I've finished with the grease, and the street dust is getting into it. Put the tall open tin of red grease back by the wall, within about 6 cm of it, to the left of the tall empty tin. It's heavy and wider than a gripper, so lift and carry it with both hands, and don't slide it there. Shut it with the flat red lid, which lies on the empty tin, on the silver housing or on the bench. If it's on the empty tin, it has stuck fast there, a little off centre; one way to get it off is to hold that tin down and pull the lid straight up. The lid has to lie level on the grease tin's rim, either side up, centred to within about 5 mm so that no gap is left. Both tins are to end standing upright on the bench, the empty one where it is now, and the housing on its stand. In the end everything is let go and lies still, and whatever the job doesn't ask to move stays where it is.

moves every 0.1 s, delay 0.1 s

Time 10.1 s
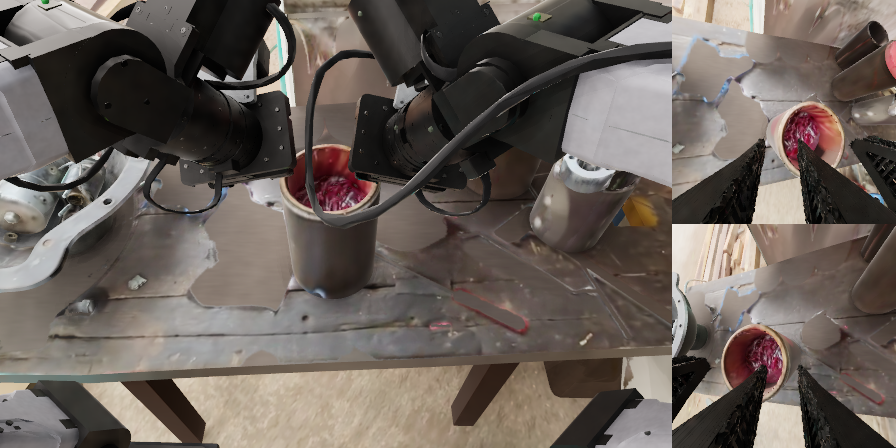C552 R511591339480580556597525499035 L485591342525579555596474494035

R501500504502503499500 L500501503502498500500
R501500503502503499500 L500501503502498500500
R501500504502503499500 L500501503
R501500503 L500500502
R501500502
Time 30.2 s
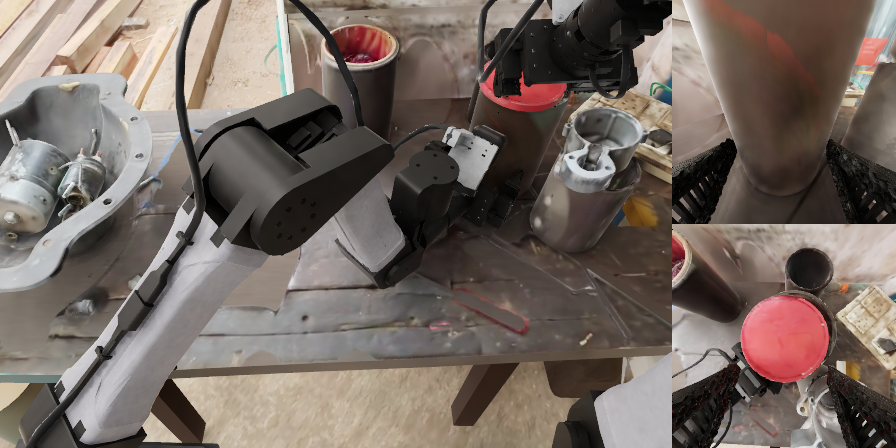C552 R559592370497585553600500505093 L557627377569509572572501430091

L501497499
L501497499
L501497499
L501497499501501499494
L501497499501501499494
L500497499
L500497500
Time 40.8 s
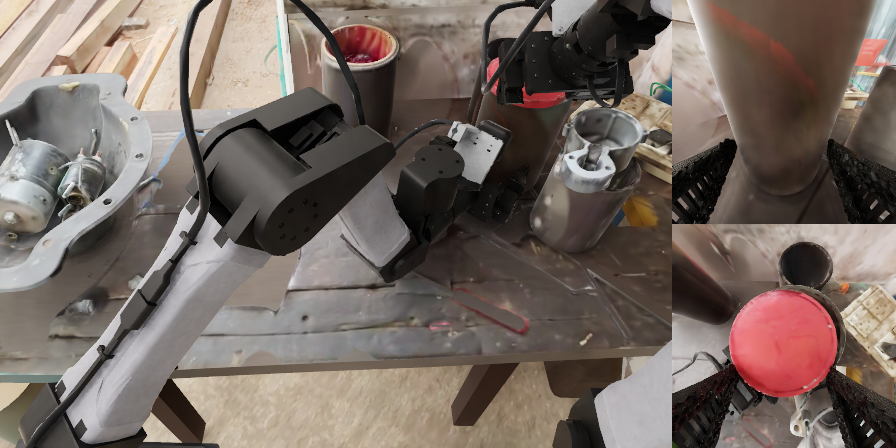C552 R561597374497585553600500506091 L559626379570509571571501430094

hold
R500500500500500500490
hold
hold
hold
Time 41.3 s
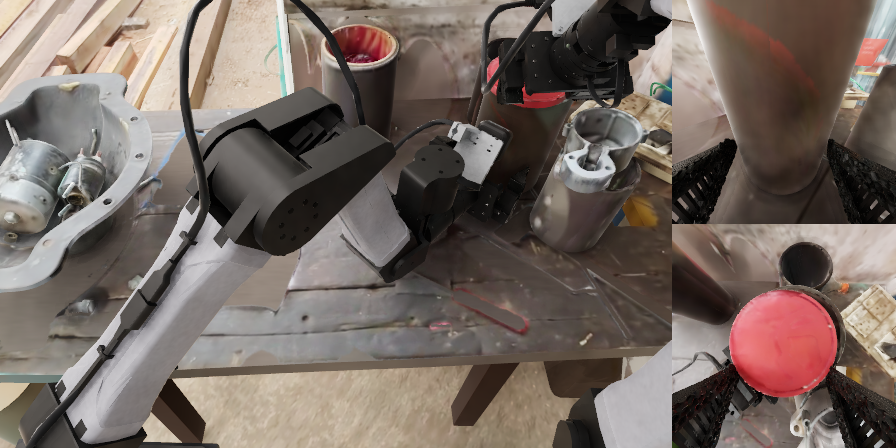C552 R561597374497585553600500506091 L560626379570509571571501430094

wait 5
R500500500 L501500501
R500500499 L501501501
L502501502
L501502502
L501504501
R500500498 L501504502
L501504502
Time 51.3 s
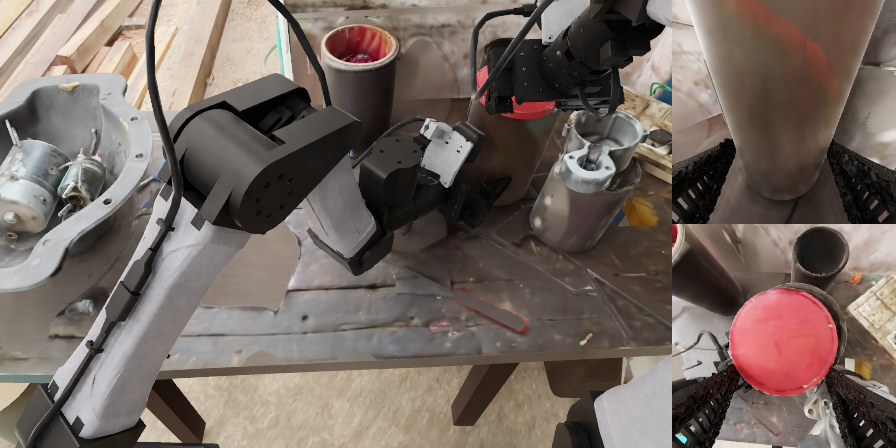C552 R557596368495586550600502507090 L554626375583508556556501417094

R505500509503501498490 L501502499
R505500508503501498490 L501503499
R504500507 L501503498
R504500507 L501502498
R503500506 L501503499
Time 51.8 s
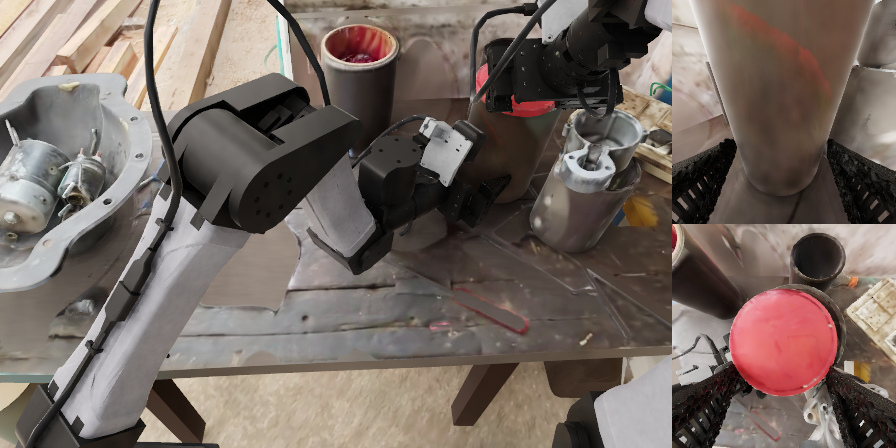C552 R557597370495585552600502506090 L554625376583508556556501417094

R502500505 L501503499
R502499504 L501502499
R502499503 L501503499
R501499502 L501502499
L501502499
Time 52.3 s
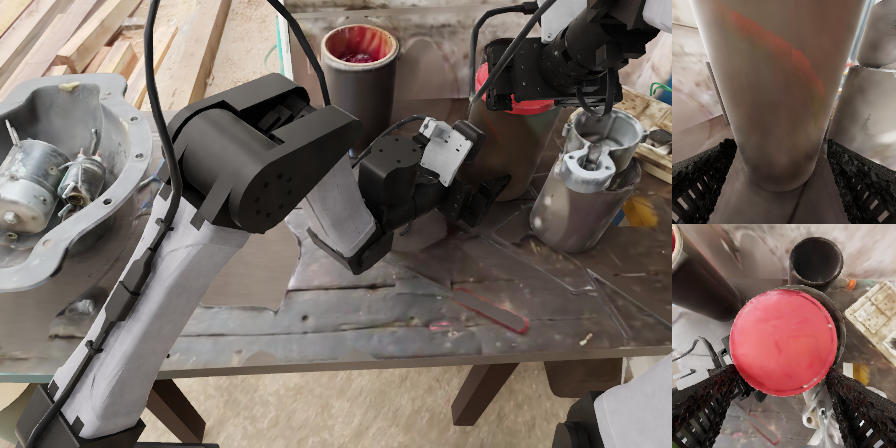C552 R557597371496585553600501506090 L554625376583508556556501417094

L501503499
L501502499
L501502499
L500502499
L501502502
L502502503
L503502504
L504502505
L505502506
L506502506
L506505505
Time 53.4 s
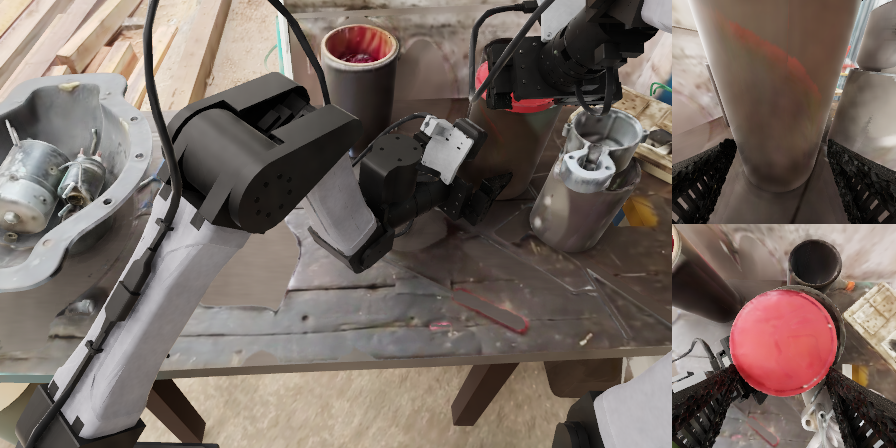C552 R558597371497584554600500506090 L554624376583507556556501417094

L505507504
L504509503
L504510503
L503510503
L503510503
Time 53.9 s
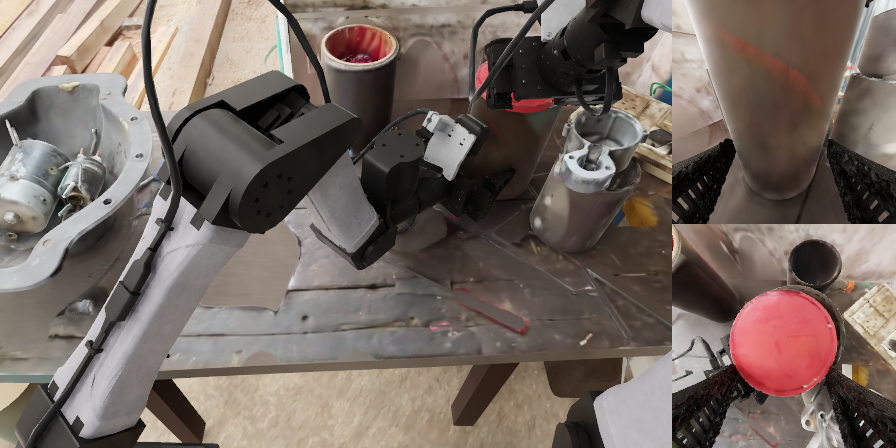C552 R558597371497584554600500506090 L555623377583506556556501417094

L502511501
L502511500
L501511499
L500509499
L500505499
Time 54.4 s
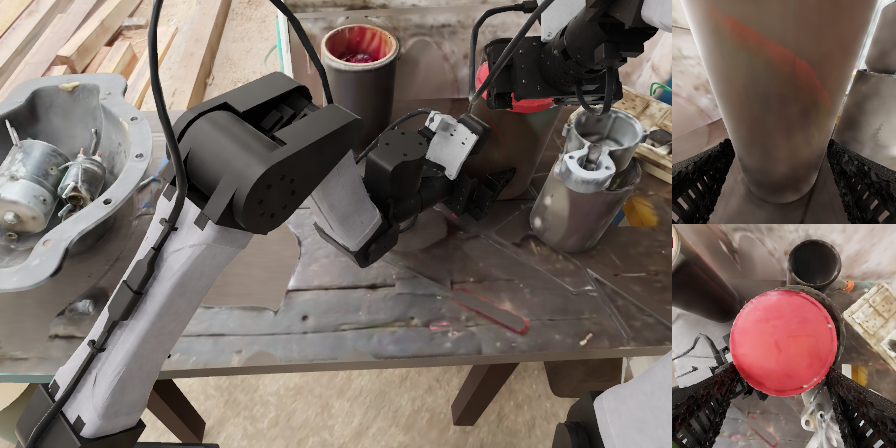C552 R558597371497584554600500506090 L556625378582508556556501417094

L500501499500500500495
L500499500500500500495
hold
hold
hold
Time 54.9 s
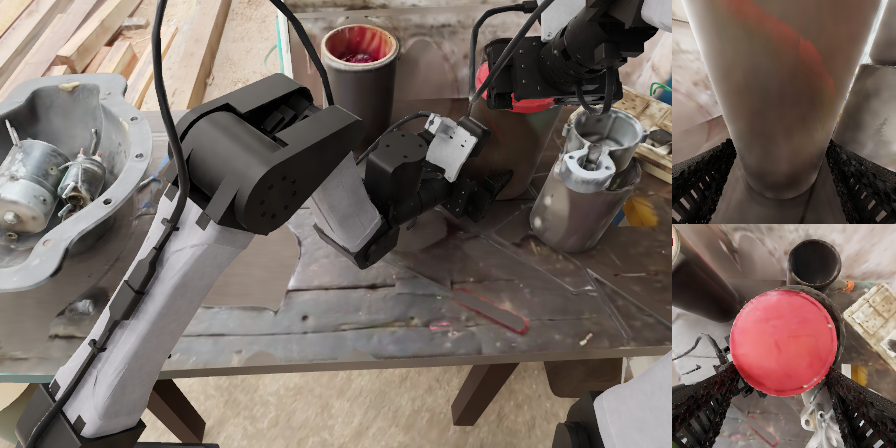C552 R558597371497584554600500506090 L555626378582509556557501418091

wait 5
L500499499500500500495
L501499499500500500505
L500499500500500500490
hold
hold
L501499500500500500504
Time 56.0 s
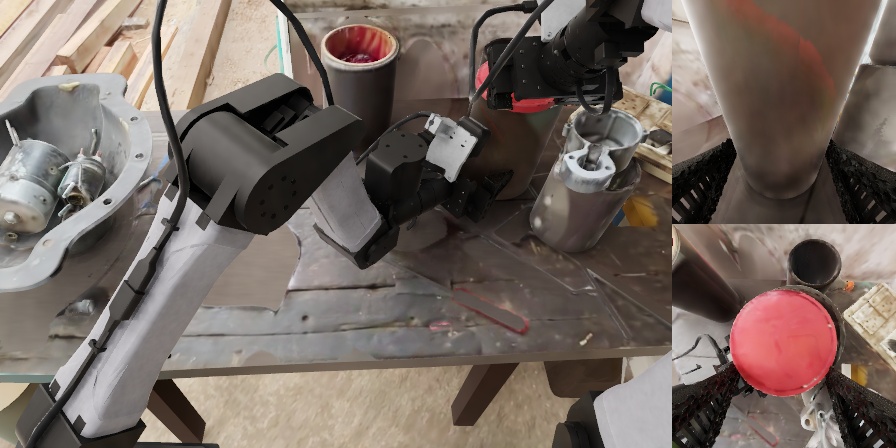C552 R558597371497584553600500506090 L556626378582509556557501418091

hold
L500499500500500500490
hold
hold
hold
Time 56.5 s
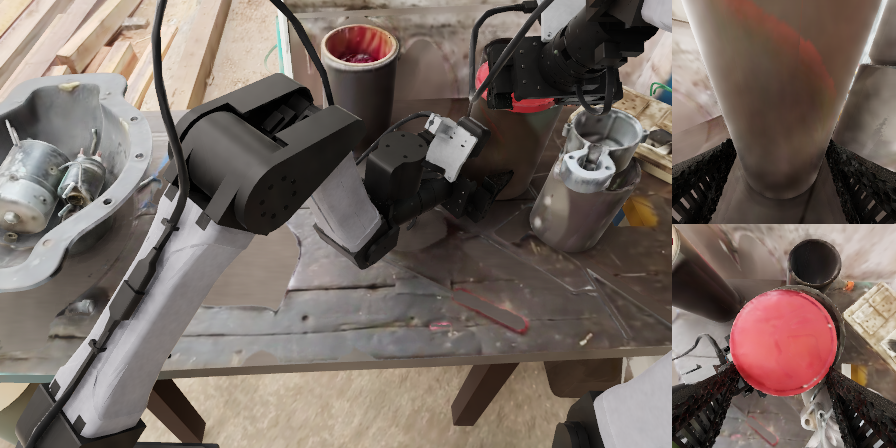C552 R558597371497585553600500506090 L556626378582509556556501417091

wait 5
R500496502501500500490 L499506499499500501490
R500492504503500500490 L498512499497500503490
R500488506504500500490 L498517498496500504490
R500485509506500500490 L497523497494499506490
R500482511508500499490 L496529496493499507490
R500479514510500500490 L494535495492499509490
R501476516511500500490 L492541495490499510490
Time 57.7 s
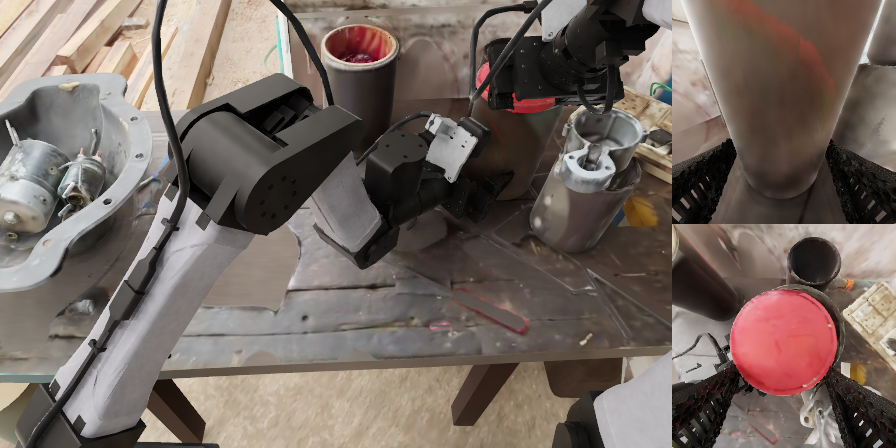C552 R558596371497585553600499506089 L556626378583509556556501417091

R501473518513500500490 L491546494489499512490
R500469520514500500490 L490551492487499513490
R500466522515500500490 L489556491486499514490
R500466522516500500490 L489556491486499514490
R500464524517500500490 L488560490485499515490
R500462525518500500490 L487563489484499516490
R500460526518500500490 L487566488484499517490
R501459526519500500490 L486568488483499517490
R500457528520500500490 L486568488483499517490
R500454529521500500490 L485568488483499517490
R500452530522500500490 L486569488483499517490
R500452530522500500490 L486568488483499517490
R500452530522500500490 L486568487483499517490
R500452530522500500490 L486568488483499517490
R500453530522500500490 L486568488483499517490
R500454530521500500490 L486568488483499517490
R500457529521500500490 L486568487483499517490
R500471524517500500494 L486568487483499517490
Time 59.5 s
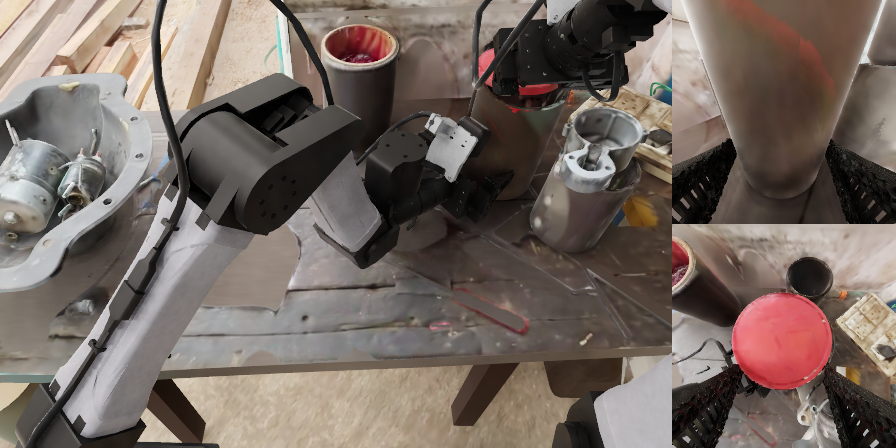C552 R558587375498578562600498506082 L556626378583509556556501417091

R500511506 L486568488483499517490
R499538498490500501500 L485568488483499517490
R500500500500500500500 L500500500500500500490
R500500500500500500500
R501492500 L500503500
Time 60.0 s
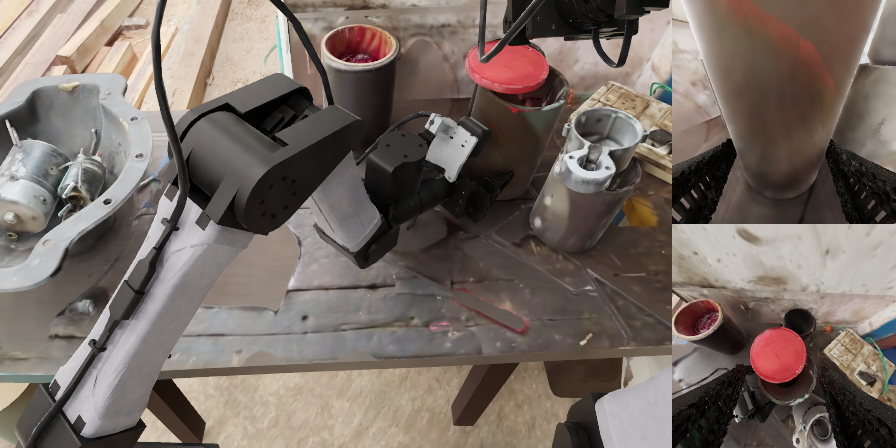C552 R558577380498567574600497505079 L556626378583509556556501417091

R500492499 L499503501
R500493498 L499503501
R500493498 L499503500
R500493498 L500503500
R499500497497500500515 L499504500
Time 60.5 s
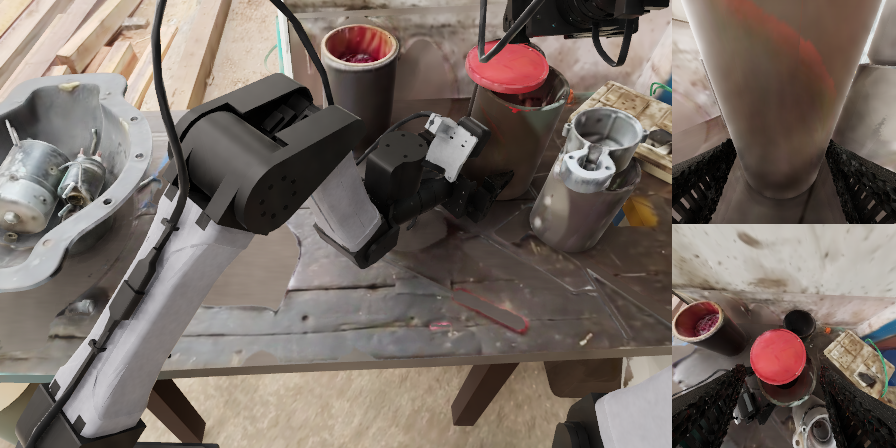C552 R558577381498567575600497505079 L556626378583509556556501417091

R498507497493500500515 L499504500
R496521495485500500508 L499503500
R496533495479500501500 L500503500
R496537494479500500500 L500503500
R496539490480500500500 L500503500
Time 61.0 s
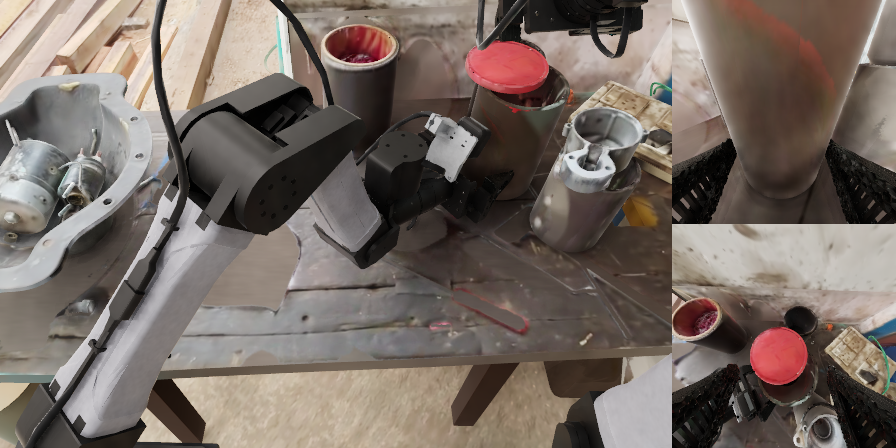C552 R558579382498572569600498506093 L556626378583509556556501417091

R496533489483500500500 L500503500
R497527492485501500500 L500503500
R498521494488501499500 L500503500
R499519494491500499500 L500503500
R500518494493500499500 L500503500
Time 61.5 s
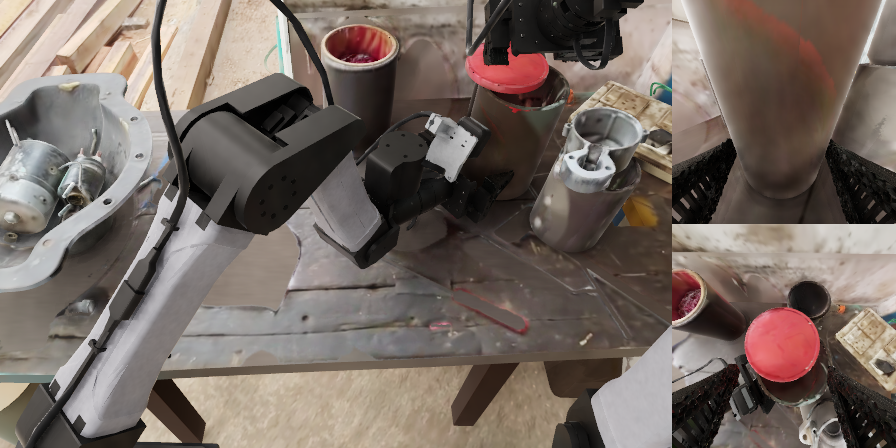C552 R557588380497581559600500506093 L556626378583509556556501417091

R500519495494500498500 L500503499
R500522496494500498500 L500503499
R500522496493500498500 L499503499
R501524496493500498500 L499503500
R501525497494500498500 L499503500
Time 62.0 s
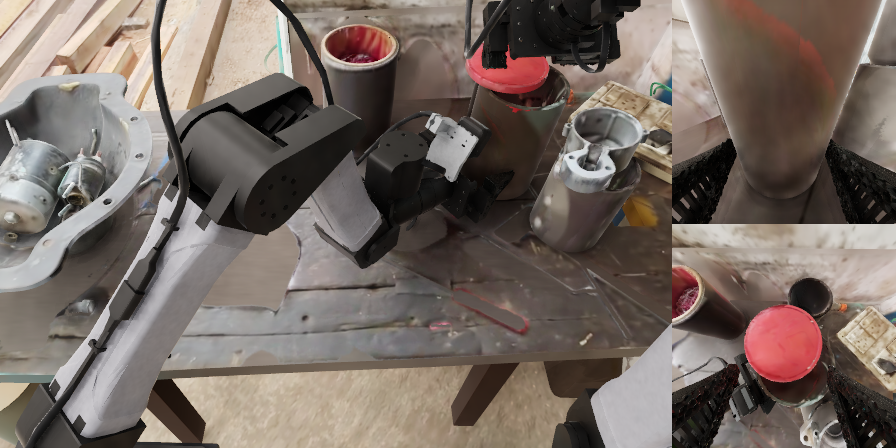C552 R557589380496581558600500506093 L556626378583509556556501417091

R501524496494500498500 L499503499
R501523496494500498500 L500503499
R501519496494500498500 L500503499
R500519496494500498500 L500503499
R500519496494500498500 L499502500
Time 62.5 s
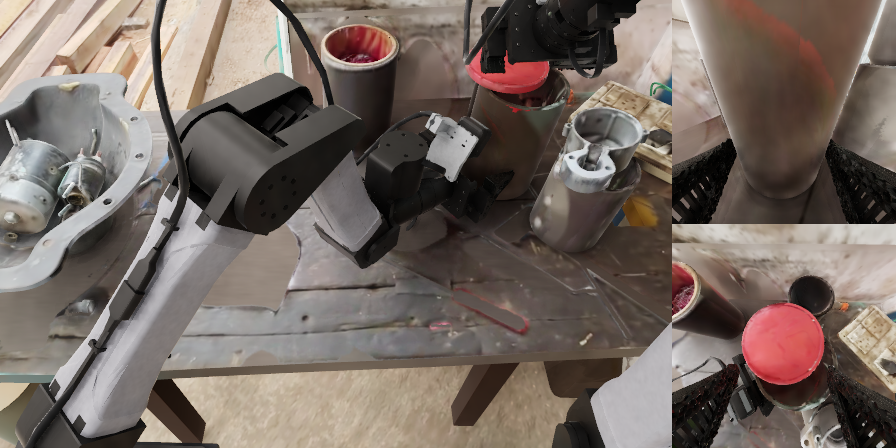C552 R557590381496581558600500506093 L556626378583509556556501417091

R501519496494500498500
R501517496495500499500
R501511496496500499500
R501504498
hold
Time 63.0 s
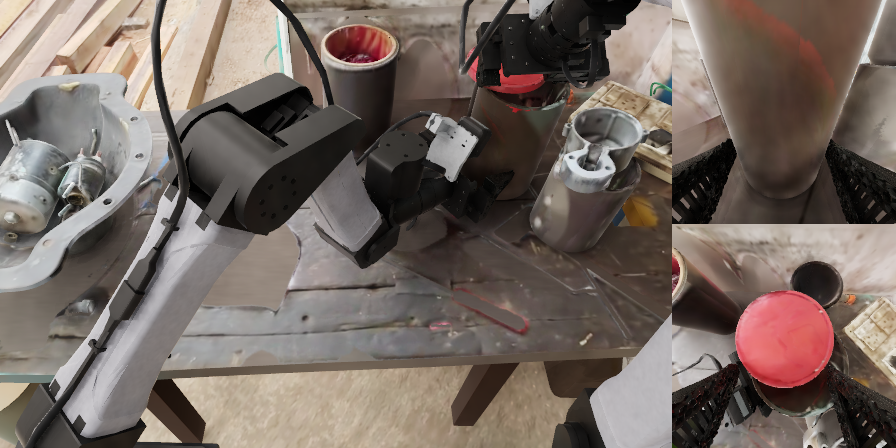C552 R556595380496584554600501506093 L556626378583509556556501417091

hold
hold
hold
hold
hold
hold
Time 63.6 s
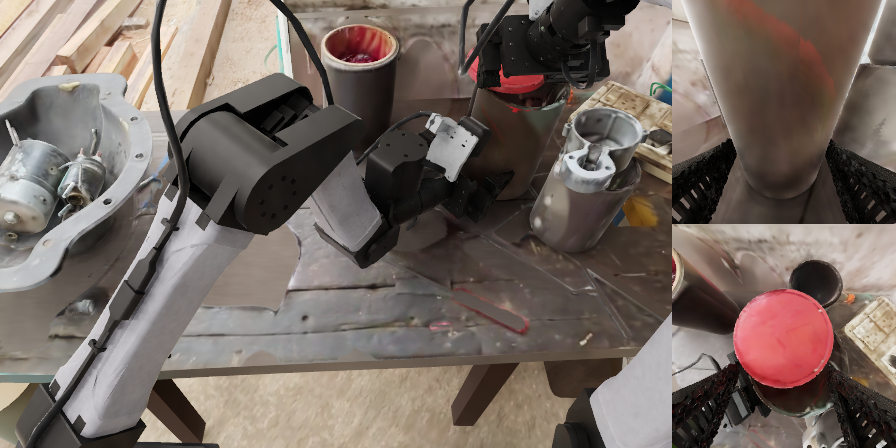C552 R556595380497584554600500506093 L556626378583509556556501417091

hold
R500498500
R500497501
R500497501
R500497501
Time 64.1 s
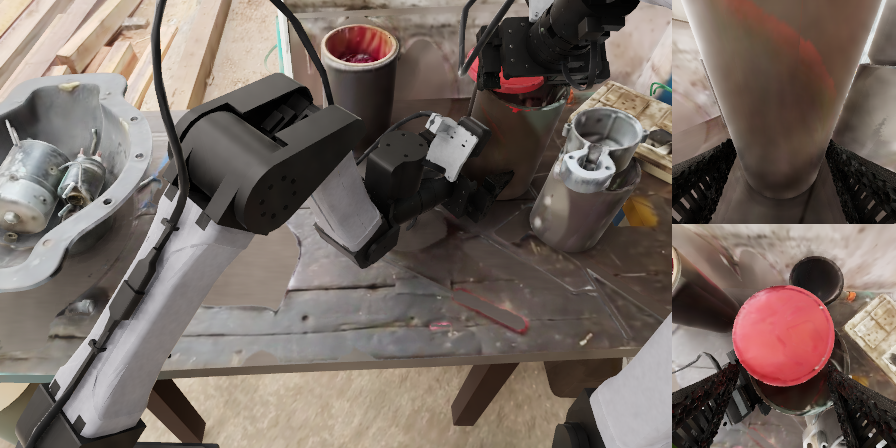C552 R556596379497585553600500506093 L556626378583509556556501417091

R500497501
R500497501
R500497501
R500497501
R500497501
R500498501
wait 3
R500501501
R499503502
R499503503
R499504504
R500504504
R500504505
R500503506
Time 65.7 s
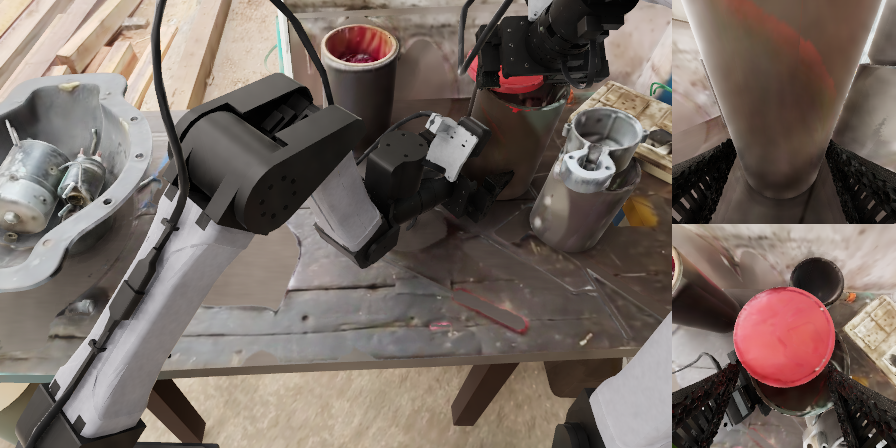C552 R556596380497585553600500506093 L556626378583509556556501417091

R500502507
R500501507
R500500506
R500500505
R500500504
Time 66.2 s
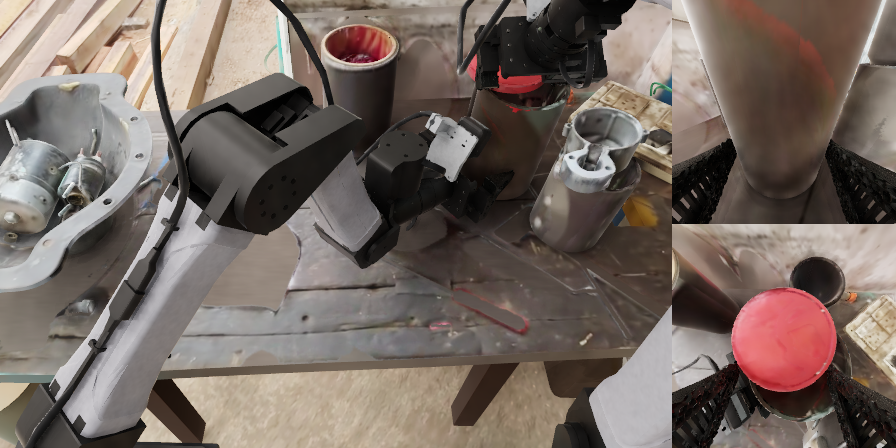C552 R556596380497585552600500506093 L556626378583509556556501417091

R500501504
R500501504
R500500504
R500499503
R500498502
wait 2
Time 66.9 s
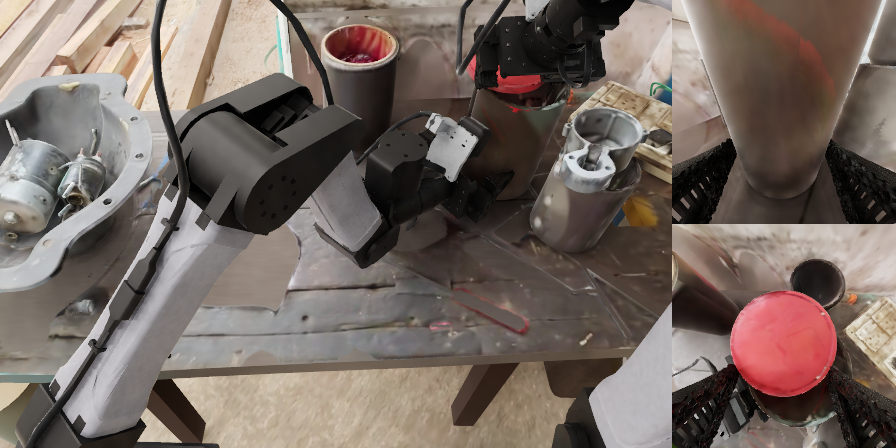C552 R556597381497585553600500506093 L556626378583509556556501417091

hold
R500499501
R500500502
R500500502
R500501502
hold
R500502501
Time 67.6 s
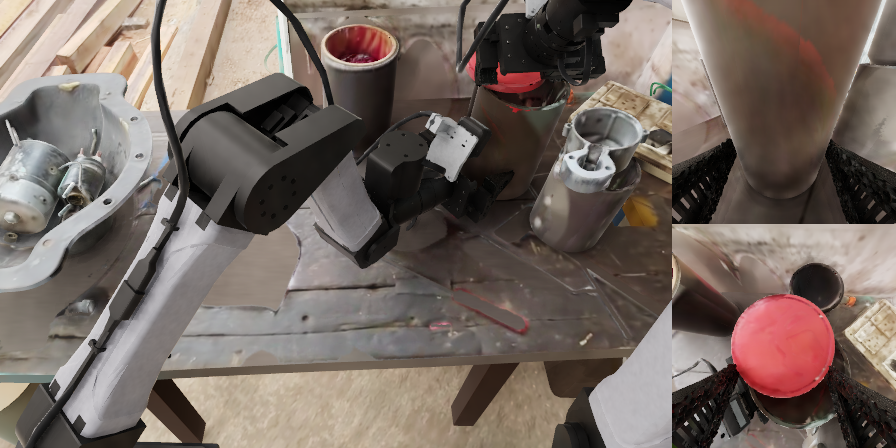C552 R556596382497584554600500506093 L556626378583509556556501417091

hold
R500502501
R500502501500501500495
R500502500500501500495
R500502500500501500495
R500502499499501500506
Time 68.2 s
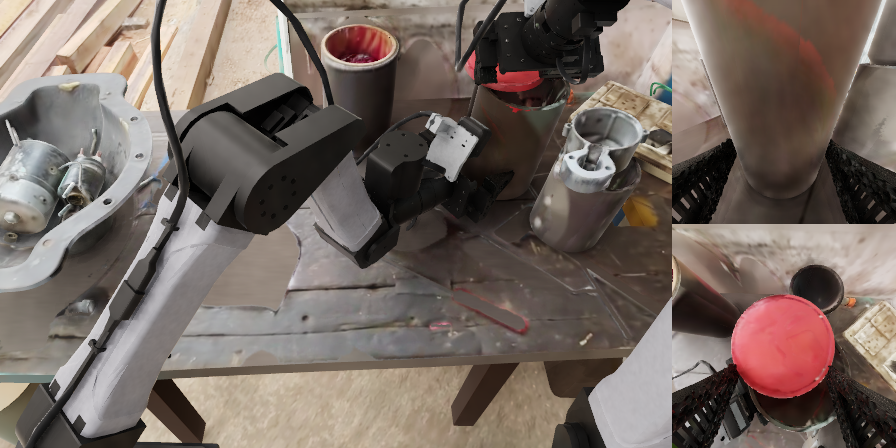C552 R556596383497584554600499506092 L556626378583509556556501417091

R500502499
R500502499
hold
hold
hold
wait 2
